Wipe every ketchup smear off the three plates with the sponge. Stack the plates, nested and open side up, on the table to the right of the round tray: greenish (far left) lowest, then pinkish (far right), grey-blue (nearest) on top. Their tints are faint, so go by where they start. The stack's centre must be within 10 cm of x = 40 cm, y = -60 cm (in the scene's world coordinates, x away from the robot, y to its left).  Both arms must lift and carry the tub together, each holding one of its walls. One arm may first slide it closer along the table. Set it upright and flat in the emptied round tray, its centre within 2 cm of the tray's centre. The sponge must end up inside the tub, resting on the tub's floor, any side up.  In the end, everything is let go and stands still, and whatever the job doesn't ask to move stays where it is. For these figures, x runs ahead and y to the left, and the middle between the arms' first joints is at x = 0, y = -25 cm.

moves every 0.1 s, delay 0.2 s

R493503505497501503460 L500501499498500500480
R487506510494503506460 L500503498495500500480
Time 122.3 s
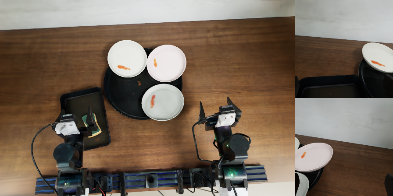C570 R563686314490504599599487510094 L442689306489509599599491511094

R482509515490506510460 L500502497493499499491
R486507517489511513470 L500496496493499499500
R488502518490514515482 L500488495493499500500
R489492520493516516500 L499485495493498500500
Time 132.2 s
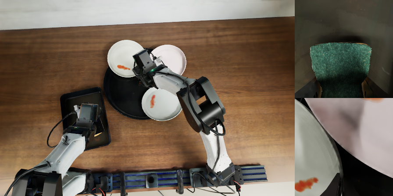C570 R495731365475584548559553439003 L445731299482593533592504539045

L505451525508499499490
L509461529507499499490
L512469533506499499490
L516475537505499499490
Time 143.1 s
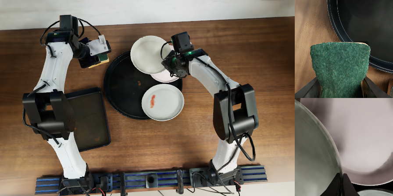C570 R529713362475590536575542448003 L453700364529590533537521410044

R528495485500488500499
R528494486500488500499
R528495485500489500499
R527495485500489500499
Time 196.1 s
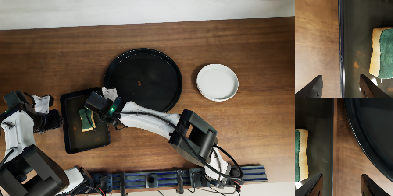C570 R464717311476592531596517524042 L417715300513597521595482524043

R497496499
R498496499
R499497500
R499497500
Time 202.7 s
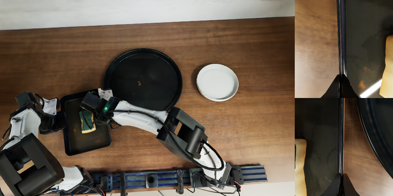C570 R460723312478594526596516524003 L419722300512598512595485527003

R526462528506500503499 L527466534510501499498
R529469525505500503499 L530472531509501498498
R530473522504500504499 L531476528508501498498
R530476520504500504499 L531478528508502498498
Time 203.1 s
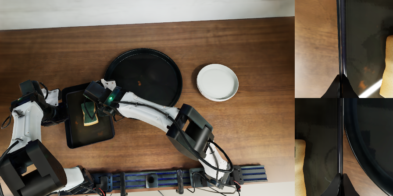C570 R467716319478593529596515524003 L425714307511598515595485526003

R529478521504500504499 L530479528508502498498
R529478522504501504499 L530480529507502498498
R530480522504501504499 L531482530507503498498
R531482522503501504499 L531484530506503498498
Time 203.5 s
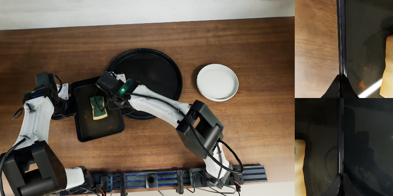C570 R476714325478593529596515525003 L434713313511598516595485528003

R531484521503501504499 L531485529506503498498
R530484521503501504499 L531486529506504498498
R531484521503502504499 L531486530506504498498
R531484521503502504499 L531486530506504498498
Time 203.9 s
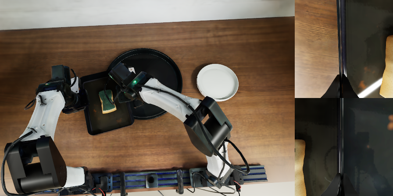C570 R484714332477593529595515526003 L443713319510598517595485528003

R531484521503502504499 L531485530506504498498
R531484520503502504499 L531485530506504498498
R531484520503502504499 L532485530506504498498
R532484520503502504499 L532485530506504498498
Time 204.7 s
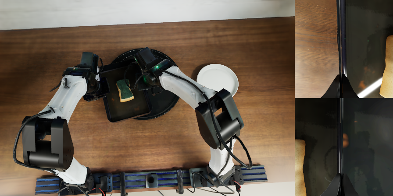C570 R502716345477593528595515526003 L461714332510598516595485529003

R531485520504502504499 L531485529506504498498
R531485520503502504499 L530485528506503498498
R529491520503502503499 L529490527505503498498
R526496520503501503499 L526495526505503498498
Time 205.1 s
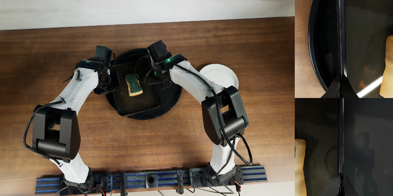C570 R512715352477593529596515525003 L471715339511598518595484527003

R518503517503501504499 L519502523504502499498
R511510513502501504499 L512508519504502499498
R505512508501501504499 L506509513503502500498
R503512503500501504499 L503509509
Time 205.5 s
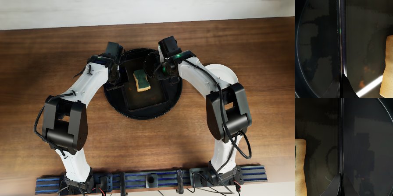C570 R518718357477592531596515525003 L477718345512597520595483526003

R502511500500501504499 L502508506
R502507498500501503499 L502505503
R501506496499501503499 L502504502
R501506497 L502504502
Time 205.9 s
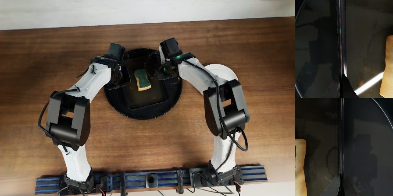C570 R519723359477592532596516525003 L477722347511597521595484526003

R501507498 L502505503
R501507497 L501506503
R501507497 L501505503
R501505497 L501504503
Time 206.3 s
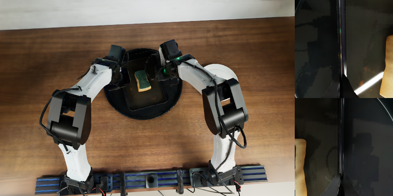C570 R519725359476592532595516525003 L477725347511597521595484526003

R501502497 L501501503
R501502497 L501501502
R501502497 L501500502
R501502497 L501500502
R501502497 L501500502
R501502497 L501500502
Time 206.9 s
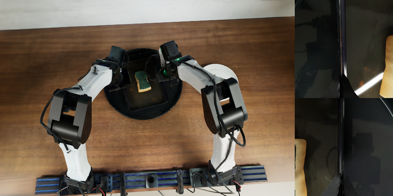C570 R519726359476592532595516525003 L477726347511597521595484526003

R501502497 L501500502
R501502497 L501500502
R501502496 L501500502
R501502496 L502500502
R501502496 L502500501
R500502496
R500502496
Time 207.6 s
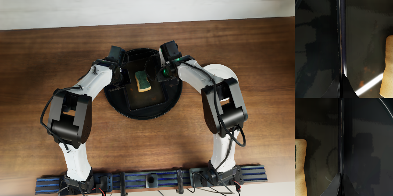C570 R519726359477592533596515525003 L477726347512597521595483525003

R500502496
R500503497499501503529 L501501500500501499528
R500504497499501503529 L500502500500501499528
R501505495497500501517 L499503499499499500517
R502507492496500500500 L496504497498496502500
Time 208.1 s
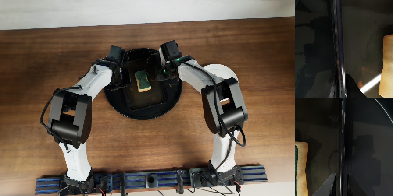C570 R518725361474590535595517525030 L479726348515596522596481520030

R503497492497500500500 L495494498498495502500
R504487491497500499500 L494484498499494502500
R504475492 L494473500499494502500
R503462497 L495460506502493501500
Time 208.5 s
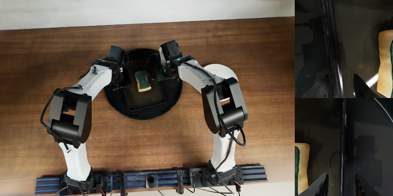C570 R519726359475592531595518524030 L479726346515597519597481518030

R503446500504500502500 L494448507505493500500
R505436497506500503500 L493440503506493500500
R505437497506500503500 L493439502507493500500
R504443496506500502500 L493442503507493500500
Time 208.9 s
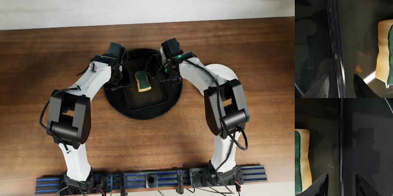C570 R521719356477593527596517523030 L478719344514598514597483519030

R502460498505499502500 L493458504506493500500
R501474498504499501500 L494472505505493501500
R501481499503499501500 L493480504504493501500
R501482499 L493481504504493501500
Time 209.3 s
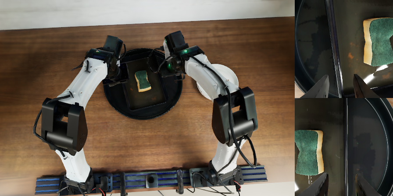C570 R521709355476592530596518523030 L478709344515597517597482518030

R501482499503499501500 L493481504504492501500
R501482499503499501500 L493481504504492501500
R500483500503499501500 L493482505504493501500
R500487501 L494487504503494501500
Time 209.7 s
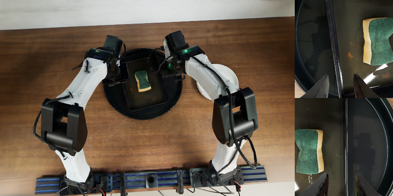C570 R522708355476592530596518523030 L478707344515597518597481519030

R500494500 L495495502501496501500
L496501500500497502500
R500502499 L497501500
R500502499 L498502500
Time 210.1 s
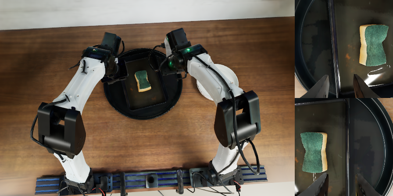C570 R522704355475591532595518524030 L477704345514597522595481523030

L500501499
hold
hold
hold
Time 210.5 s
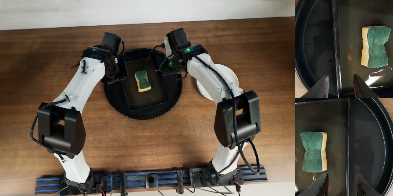C570 R522704355475591532595518524030 L477704345513597522595482524030

hold
hold
hold
hold
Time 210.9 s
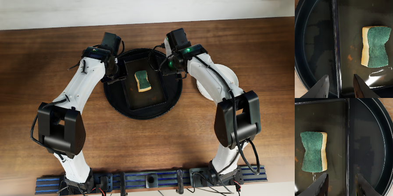C570 R522704355475591532595518524030 L477704345513597522595482524030

hold
hold
hold
hold
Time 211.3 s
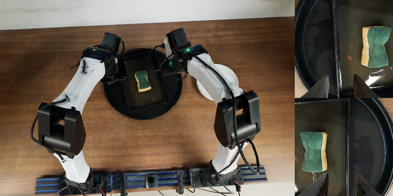C570 R522704355475591532595518524030 L477704345513597522595482524030

hold
hold
hold
hold
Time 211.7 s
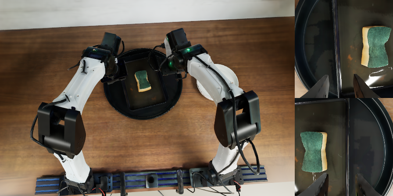C570 R522704355475591532595518524030 L477704345513597522595482524030

done
